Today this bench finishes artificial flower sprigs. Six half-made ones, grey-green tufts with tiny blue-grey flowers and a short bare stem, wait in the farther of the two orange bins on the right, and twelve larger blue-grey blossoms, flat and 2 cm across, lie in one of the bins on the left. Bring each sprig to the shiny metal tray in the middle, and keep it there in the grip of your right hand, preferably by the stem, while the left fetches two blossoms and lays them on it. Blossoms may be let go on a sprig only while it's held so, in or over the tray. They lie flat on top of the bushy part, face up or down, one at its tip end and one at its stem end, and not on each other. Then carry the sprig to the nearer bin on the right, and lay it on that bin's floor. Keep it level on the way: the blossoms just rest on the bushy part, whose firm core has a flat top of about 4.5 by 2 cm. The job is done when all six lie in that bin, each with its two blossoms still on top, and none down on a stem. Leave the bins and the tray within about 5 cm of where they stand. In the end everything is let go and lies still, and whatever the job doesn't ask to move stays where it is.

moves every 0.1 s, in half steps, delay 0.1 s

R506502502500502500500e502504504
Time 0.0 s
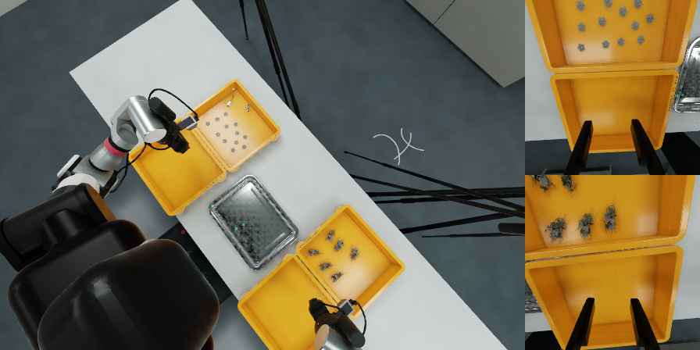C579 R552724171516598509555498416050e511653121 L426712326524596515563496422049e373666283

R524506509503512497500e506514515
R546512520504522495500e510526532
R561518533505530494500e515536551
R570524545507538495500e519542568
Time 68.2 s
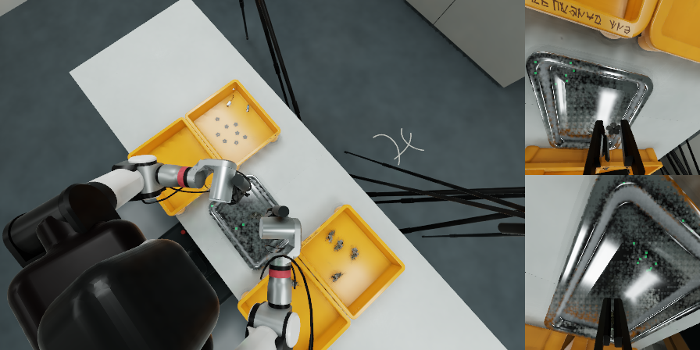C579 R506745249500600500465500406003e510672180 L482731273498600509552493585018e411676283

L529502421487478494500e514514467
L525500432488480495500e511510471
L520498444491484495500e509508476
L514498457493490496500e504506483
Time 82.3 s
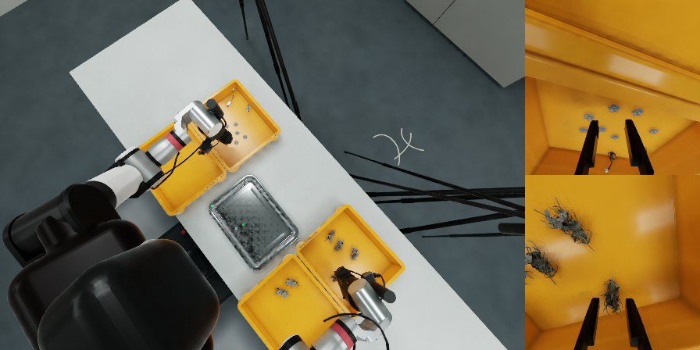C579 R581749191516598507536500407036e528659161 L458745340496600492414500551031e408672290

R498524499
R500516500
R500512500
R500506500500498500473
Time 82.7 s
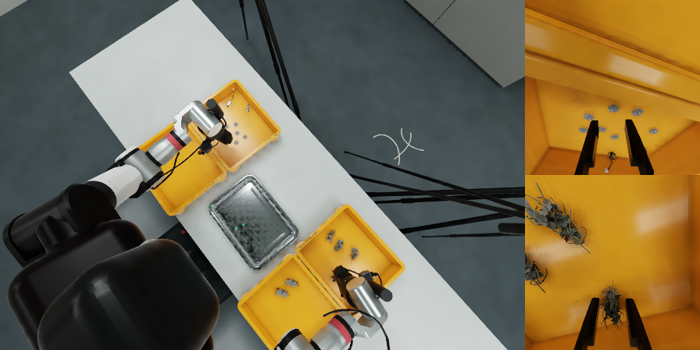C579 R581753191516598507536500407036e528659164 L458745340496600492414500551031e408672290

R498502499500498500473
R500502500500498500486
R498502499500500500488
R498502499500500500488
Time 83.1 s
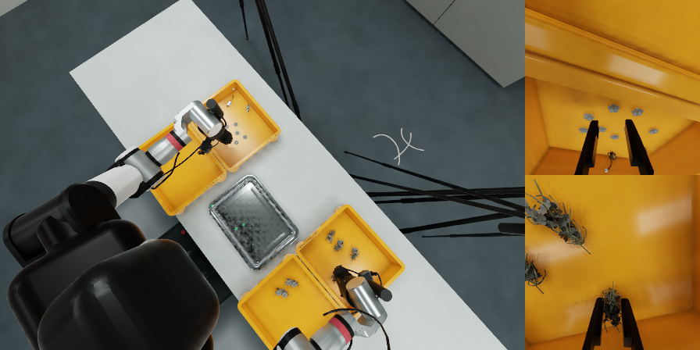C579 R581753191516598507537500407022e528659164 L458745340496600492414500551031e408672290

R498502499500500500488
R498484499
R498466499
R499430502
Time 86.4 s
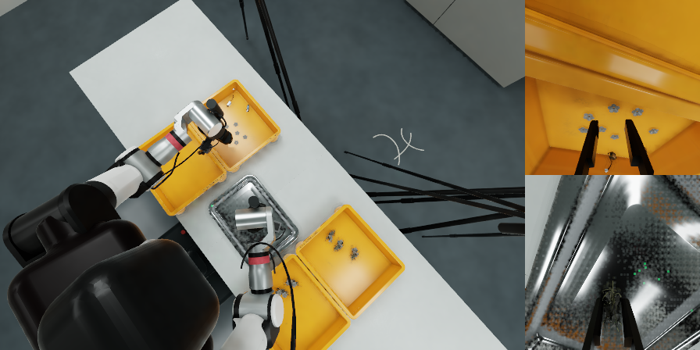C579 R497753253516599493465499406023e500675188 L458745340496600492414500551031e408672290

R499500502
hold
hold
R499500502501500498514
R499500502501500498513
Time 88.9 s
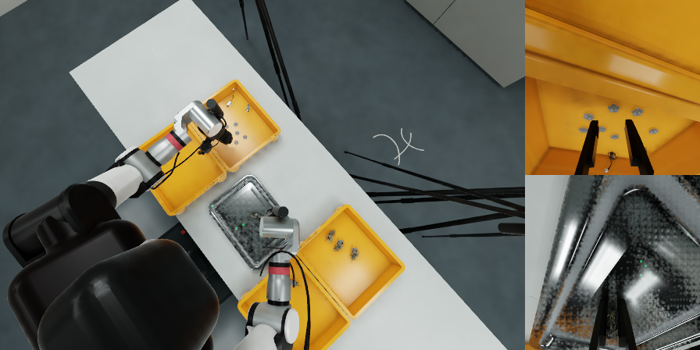C579 R506753249500600500465500406012e510672182 L458745340496600492414500551031e408672290

hold
R499500502500500500489
R499500502500500500489
hold
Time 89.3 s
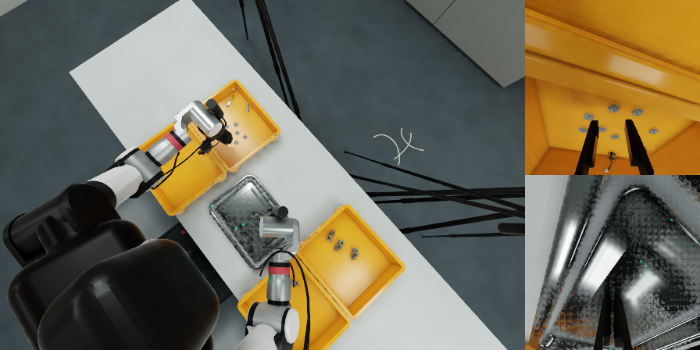C579 R506753249500600500465500406004e510672182 L458745340496600492414500551031e408672290

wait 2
R501464498
R500428500
R502448504
R502484504
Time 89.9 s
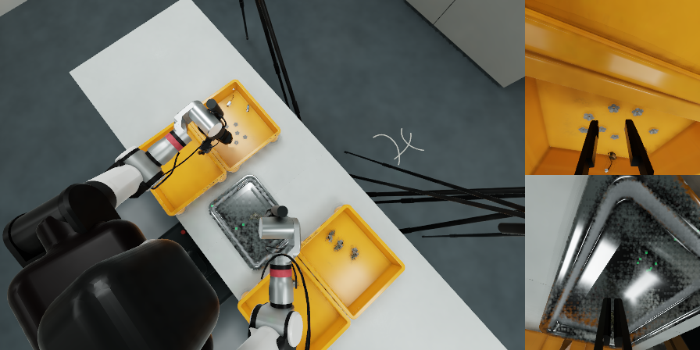C579 R506745250500600500465500406003e512671180 L458745340496600492414500551031e408672290

hold
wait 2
L500512500
L500522500
L500528497
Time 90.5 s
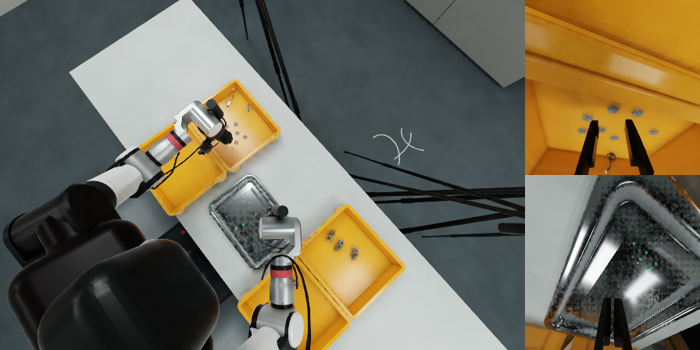C579 R506745249500600500465500406003e512671180 L458747341496600492414500551031e409672290

L501530496
L501530496
L501520496
L503512497
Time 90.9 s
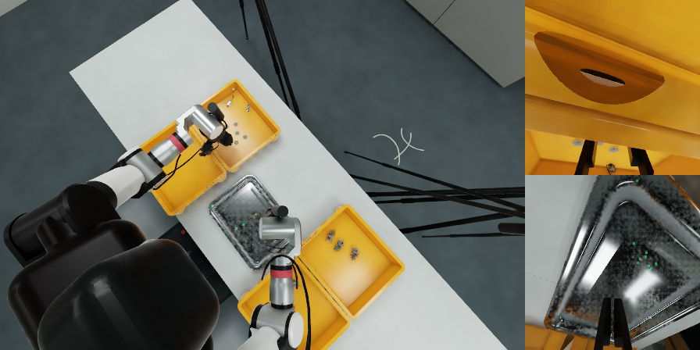C579 R506745249500600500465500406003e512671180 L458753340495600492414500551031e410672290

L501512498
L501508498500500500481
L503504497500500500481
L503502497500500500490
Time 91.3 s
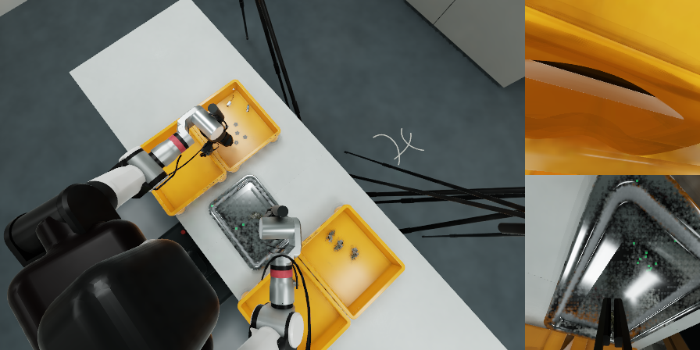C579 R506745249500600500465500406003e512671180 L458754341495600493414500551018e411672290

L501502496500500500495
L501502496500500500495
L500502497500500500495
L498484499500500500505
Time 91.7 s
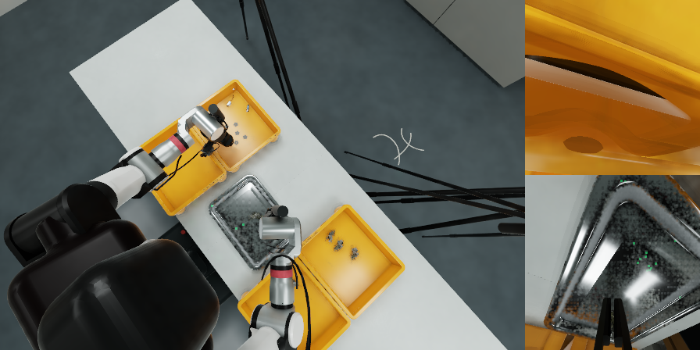C579 R506745249500600500465500406003e512671180 L458754340496600493414500551018e410672290

L498466499
L502432494
L505408488
L515402469500518500500
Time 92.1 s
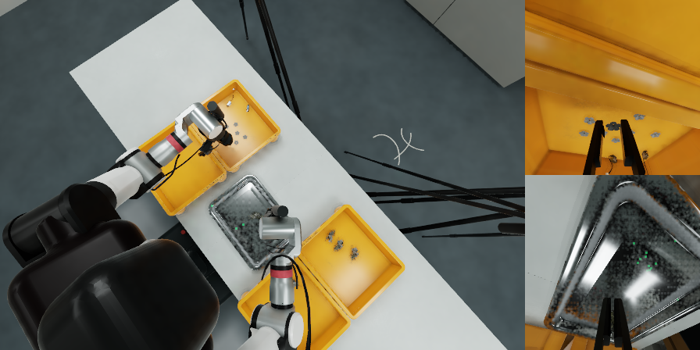C579 R506745249500600500465500406003e512671180 L459741338495600492414500551018e407672290

L521408450500534500500
L514448467501522498500
L502486491501506498500
L496500499
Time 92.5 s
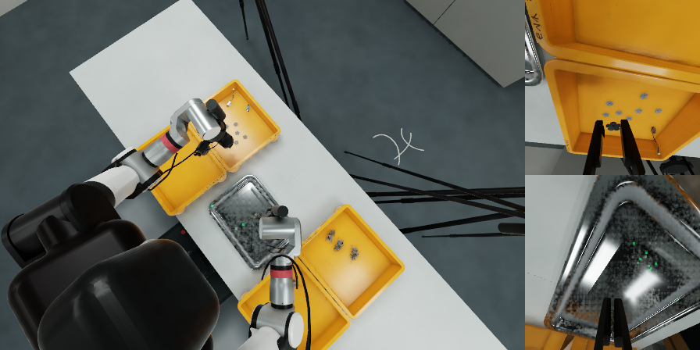C579 R506745249500600500465500406003e512671180 L462730332495600493422500563018e405672290

hold
hold
L505500494502506501500e501500498
L526506472503522500500e502504494
L552514437505542497500e504508485
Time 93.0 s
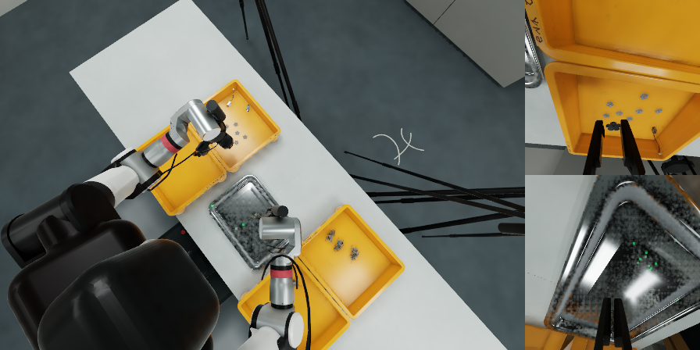C579 R506745249500600500465500406003e512671180 L464730330494600495427499568018e405673288

L576518399506560492500e506514477
L585518365506574489500e507518469
L585514337504580485500e507518467
L580508315502582481500e505518463
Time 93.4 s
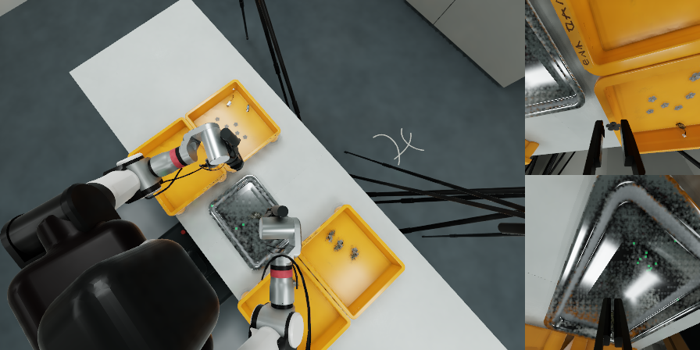C579 R506745249500600500465500406003e512671180 L481733304501600501469500595018e406676284

L567502303501582480500e504516464
L551492306499576479500e504514467
L532486327497564479500e501512470
L517484363496548483500e501508477
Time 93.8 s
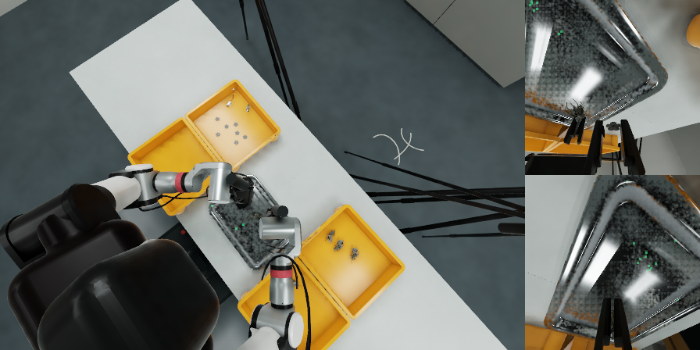C579 R506745249500600500465500406003e512671180 L492732265516599496524500597018e407678278

L506488417498528490500e501504486
L504494467498510496500e502502494
L501500493
hold
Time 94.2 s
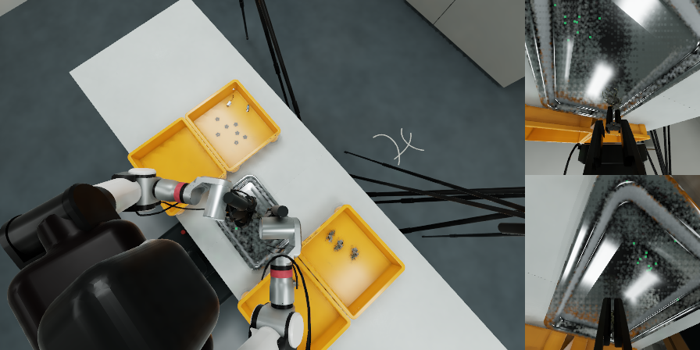C579 R506745249500600500465500406003e512671180 L493731255520598493535500594018e407679275

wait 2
L508508496
L516516493
L522518492
L523516491
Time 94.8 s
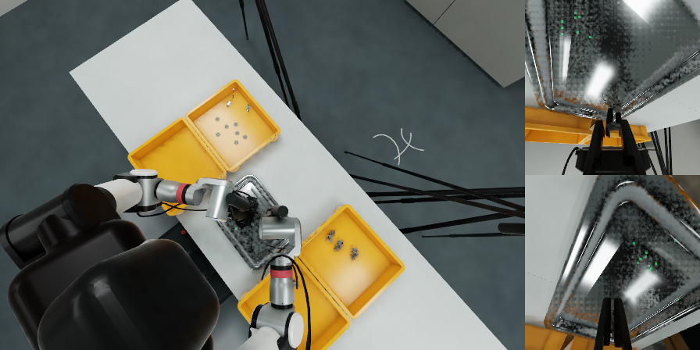C579 R506745249500600500465500406003e512671180 L495734254519598492535501594018e409679274

L522518492
L522518492e519496508
L514510496e514494514
L507506501
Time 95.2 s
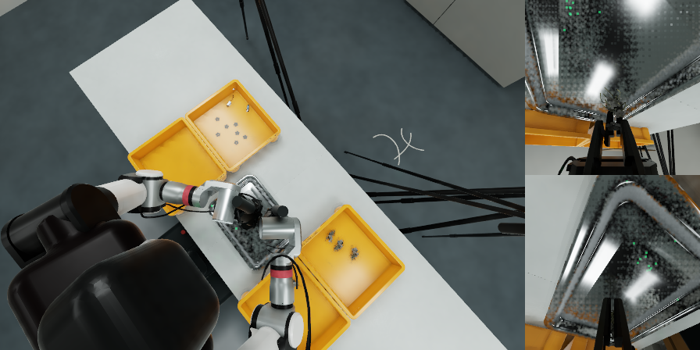C579 R506745249500600500465500406003e512671180 L499737252520598492535500594018e412679274

L504510501
L503506500500500500514
L501500498501500498507
hold
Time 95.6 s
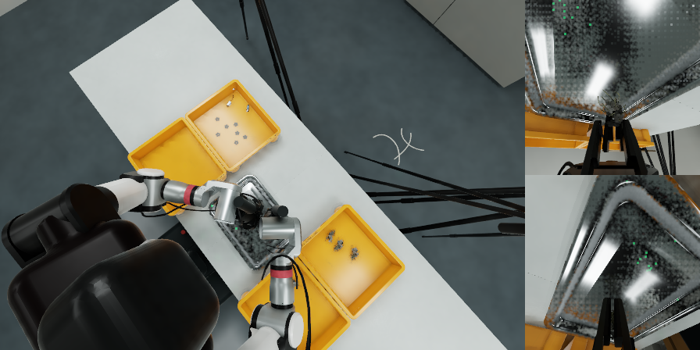C579 R506745249500600500465500406003e512671180 L499738253520598493535500594027e413679275

hold
hold
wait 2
L495482503
L488464505
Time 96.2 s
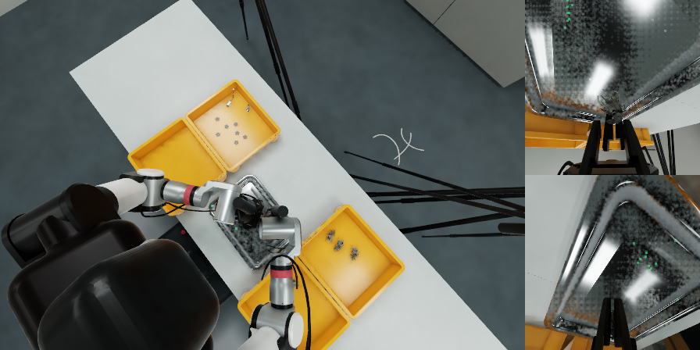C579 R506745249500600500465500406003e512671180 L499737252520598493535500594025e412679275

L474434512500500500507
L464410515500500500507e481488536
L479442513e490490528
L495484509
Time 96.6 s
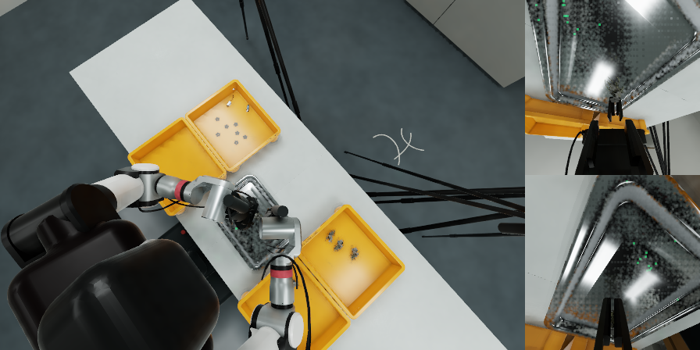C579 R506745249500600500465500406003e512671180 L494723254521598492535500594031e409678279

hold
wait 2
L504502514500496500500e503498503
L519508547502484501500e506498505
L533516595506466499500e511496509
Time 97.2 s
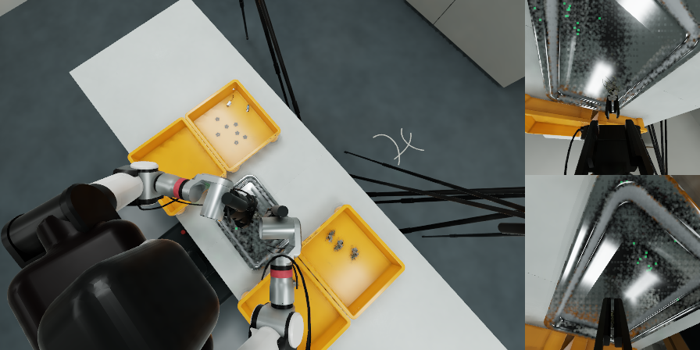C579 R506745249500600500465500406003e512671180 L495724258520598494531500595031e410677280

L542520638507450498500e514494511
L537524676507438498500e514492514
L524524707507430498500e517490517
L502524720505424497500e519490518
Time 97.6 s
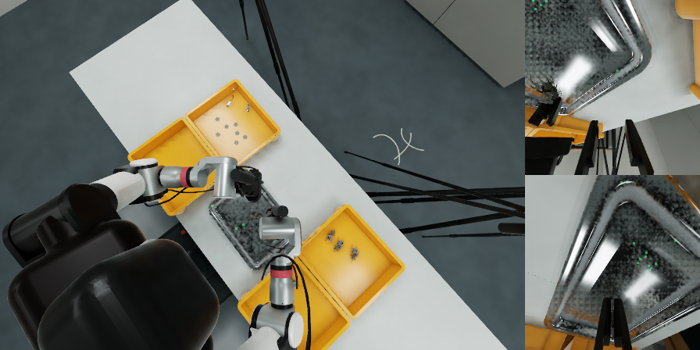C579 R506745249500600500465500406003e512671180 L502729293521597508488495599031e412675283

L479524724504420495500e519488518
L453526713504420495500e519488518
L432530693501422496500e517488517
L417534663497428495500e514488517
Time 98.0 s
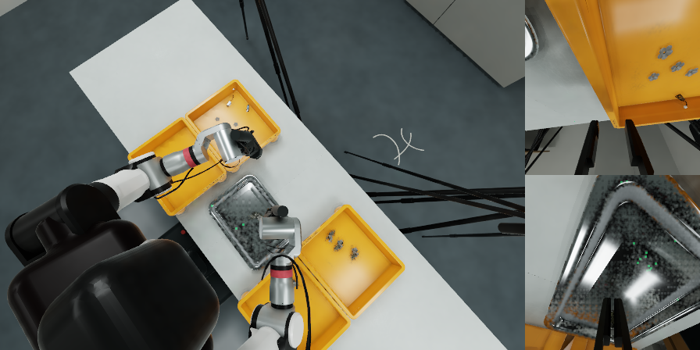C579 R506745249500600500465500406003e512671180 L493735338515596521434494575031e416673287

L413536630495436493500e511490515
L416536599495446496500e511490512
L427532569495456496500e510492510
L447526542495468496500e506494508
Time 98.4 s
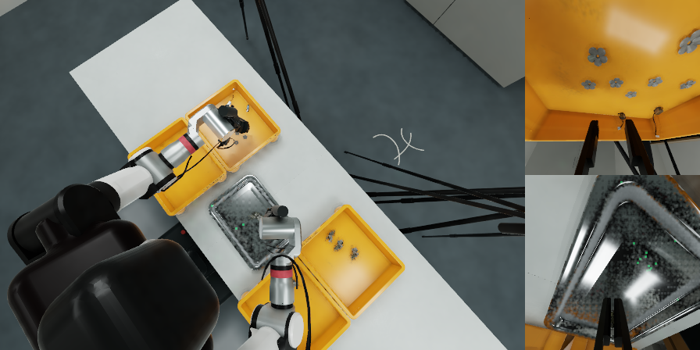C579 R506745249500600500465500406003e512671180 L475742360510597524410498543031e418671290

L469516521496482499500e505496504
L491506508498492499500e504498501
hold
hold
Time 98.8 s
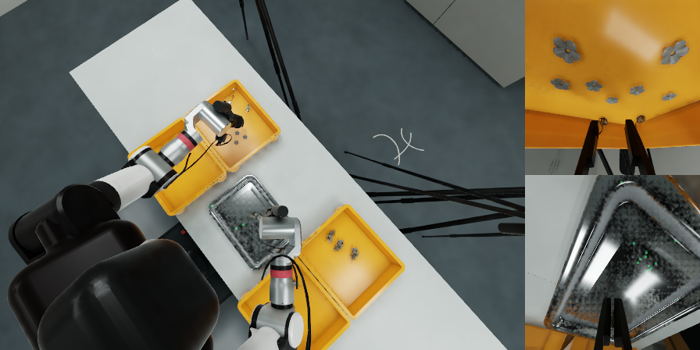C579 R506745249500600500465500406003e512671180 L472744363508597523406500535031e419670290

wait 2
L500512500
L500524500
L500528497
L503528497
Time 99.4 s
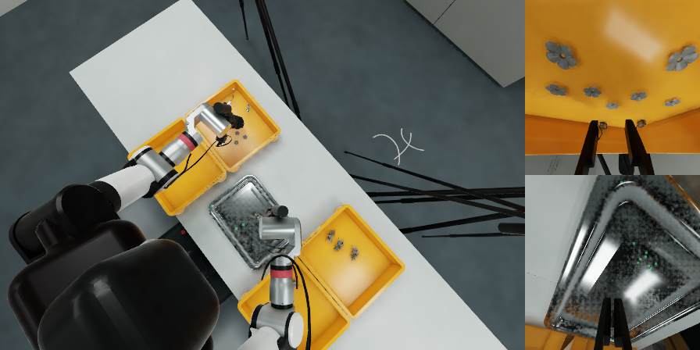C579 R506745249500600500465500406003e512671180 L471748363509597523406500535032e420670290

L503528497
L504518498
L503510500
L503510500
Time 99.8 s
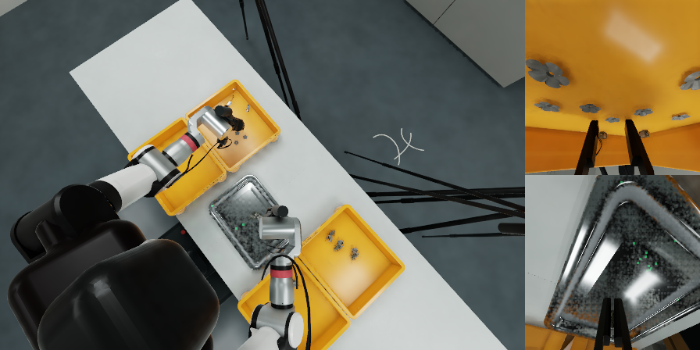C579 R506745249500600500465500406003e512671180 L472752363509597523406500535032e422669291

L500506500500502500481
L501502498499502502481
L498502499499500502489
L498502499499500502495
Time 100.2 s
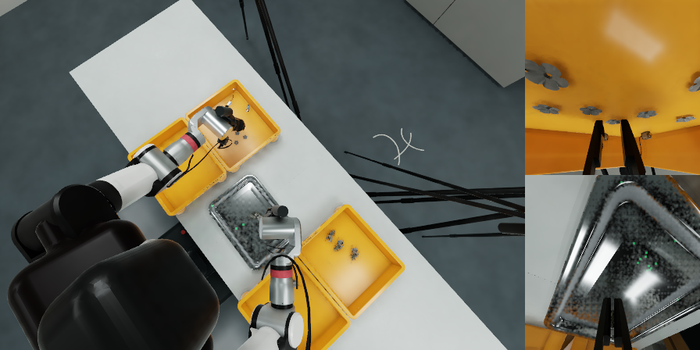C579 R506745249500600500465500406003e512671180 L472753363509597523406500535019e423669291

L498502499500500500495
L497502497500500500495
L497484497500500500505
L498466499
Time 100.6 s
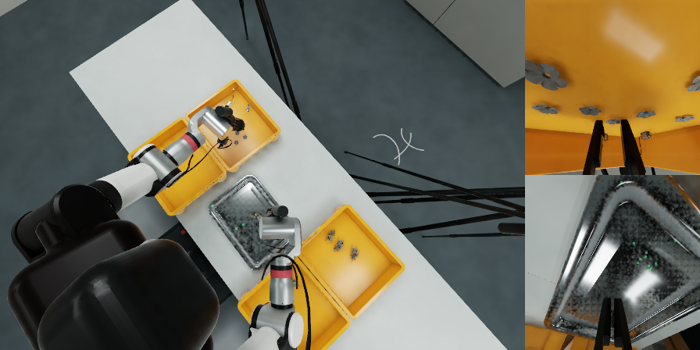C579 R506745249500600500465500406003e512671180 L471752362508597522406500535019e421669291

L504432495
L503408487
L504440493
L500484497
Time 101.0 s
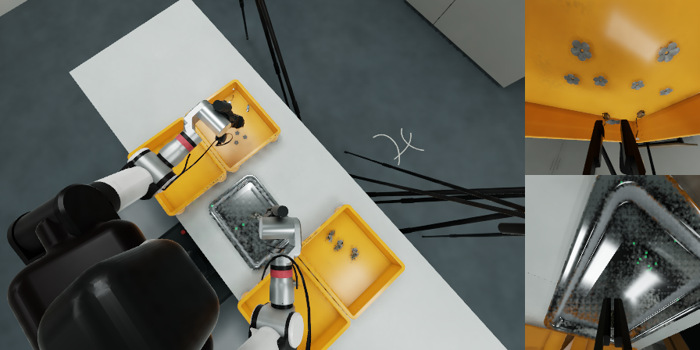C579 R506745249500600500465500406003e512671180 L473738361509597523407500536019e417672289

hold
hold
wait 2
L509498495502506501500e500500500
L532490474503522503500e497502497
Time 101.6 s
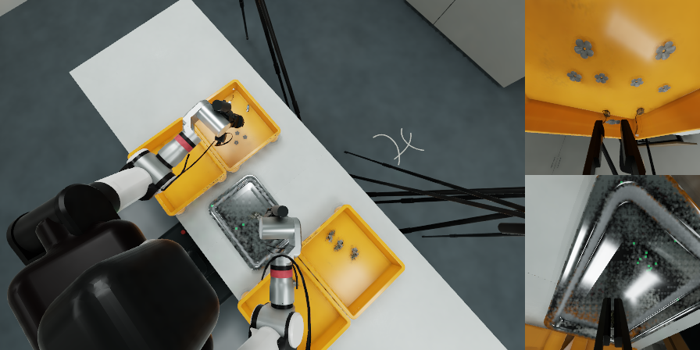C579 R506745249500600500465500406003e512671180 L473738360509597523407500536019e416672288

L564482441506542505500e494506492
L587478404508560506500e489508488
L599482359508576506500e484512484
L595486313505588507500e480514481
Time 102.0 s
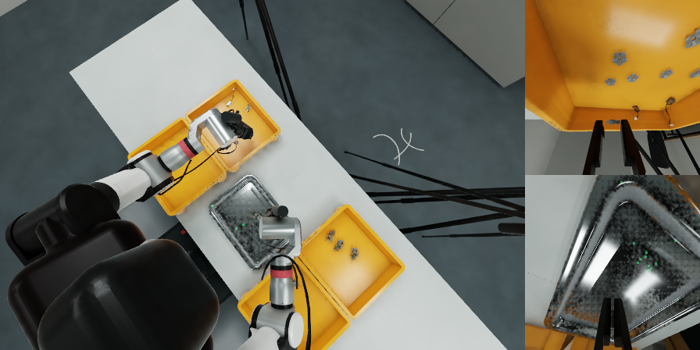C579 R506745249500600500465500406003e512671180 L490734341515596523430494571019e415674286

L576494273501596506500e478514479
L550496248497598503500e475514480
L515498240495594503500e475512480
L486494253492588504500e477510481
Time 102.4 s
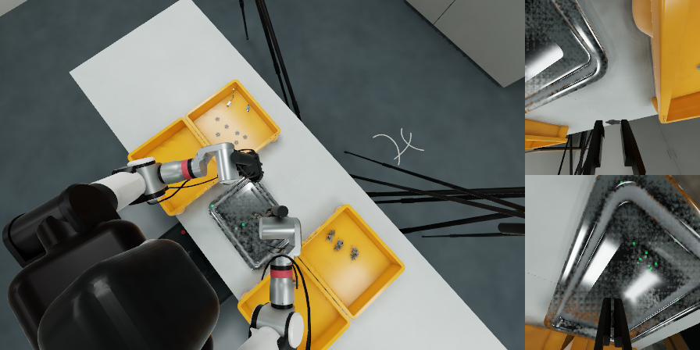C579 R506745249500600500465500406003e512671180 L501732290523597508492494600019e411676282

L465490285490576502500e480508483
L460488335490556500500e482506488
L469492402493534499500e487504494
L485498464500514500500e494500498
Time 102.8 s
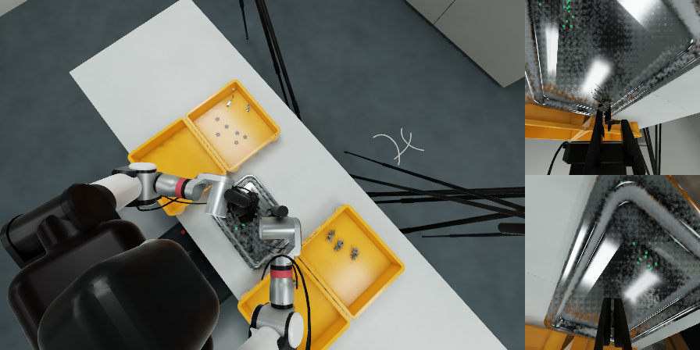C579 R506745249500600500465500406003e512671180 L495730255523597491534501594019e408678279

L495502496
hold
hold
hold
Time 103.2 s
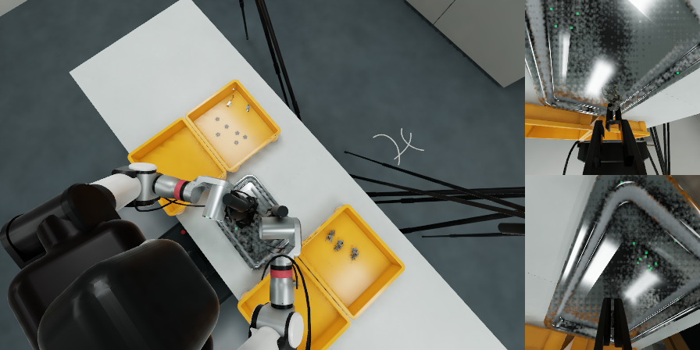C579 R506745249500600500465500406003e512671180 L494730254523597492535500594019e407678279

L501512498
L504524498
L505528497
L507528495
L507520495
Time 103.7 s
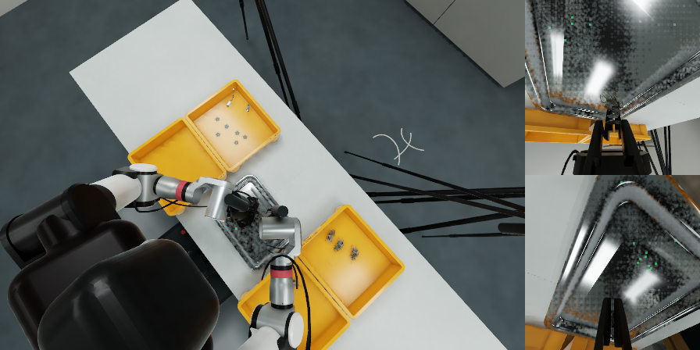C579 R506745249500600500465500406003e512671180 L495736254522597492535500594019e407678278

L503512497
L504510498
L504506498498500499514
L501502498498500499507
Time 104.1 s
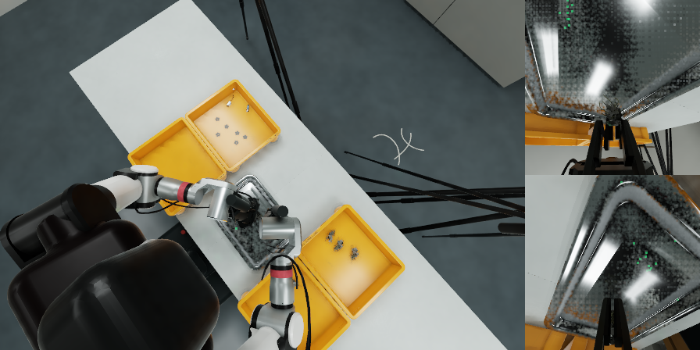C579 R506745249500600500465500406003e512671180 L496738254522597492535500594023e408678277

hold
hold
hold
hold
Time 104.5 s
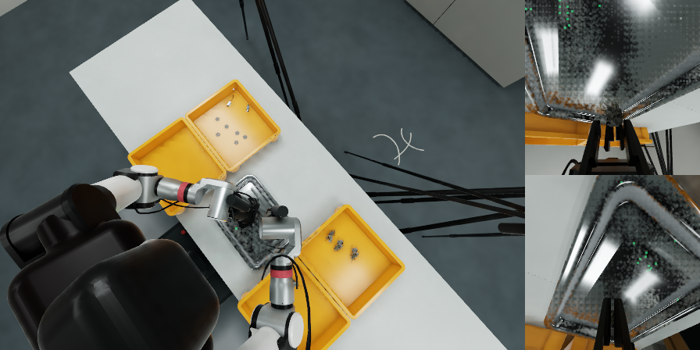C579 R506745249500600500465500406003e512671180 L496738254523597491535500594026e408678278

hold
L497480500
L496462502
L491432505500500500506
L486410507500500500506
L495440506
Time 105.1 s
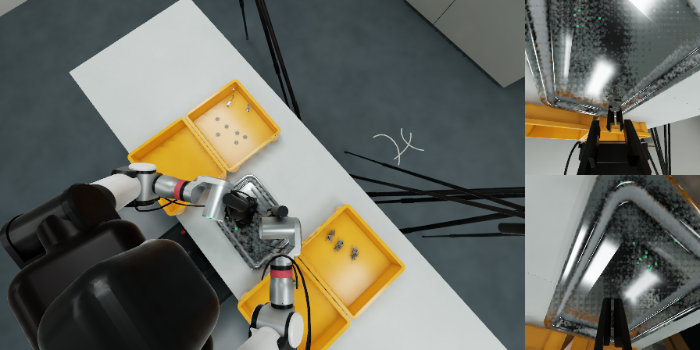C579 R506745249500600500465500406003e512671180 L493725254522597491535501593031e407678279

L500482503
hold
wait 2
L504502514502494501500e504500501
L515508551505482504500e509498502
